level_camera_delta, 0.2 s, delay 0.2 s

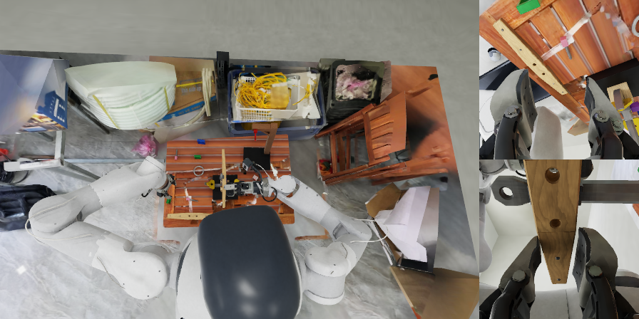R -52 1097 222, -100 -2 -3, -2 100 1, 31. L -300 1163 231, 8 100 -5, 49 0 87, 48. Camera 1325, 0 95 30, 100 0 0

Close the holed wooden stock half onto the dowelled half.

R500500500500500500482 L500524452500481504501
